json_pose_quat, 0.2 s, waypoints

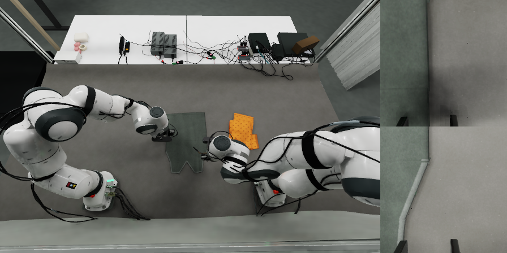R 123 -155 93, 0 0 -100, 0 -100 0, 40. L 311 143 16, -1 0 -100, -1 100 0, 40. Camera -63 -5 1060, 39 -2 -92, -2 -100 2
{"right": {"position": [0.123, -0.155, 0.093], "rotation": [0.001, 1.000, -0.001, 0.000], "gripper": 0.040}, "left": {"position": [0.311, 0.143, 0.016], "rotation": [0.007, 0.005, -1.000, 0.000], "gripper": 0.040}}

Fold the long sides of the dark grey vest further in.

{"right": {"position": [0.122, -0.154, 0.093], "rotation": [-0.003, 1.000, 0.000, 0.000]}, "left": {"position": [0.311, 0.142, 0.014], "rotation": [0.001, 0.005, -1.000, 0.000]}}
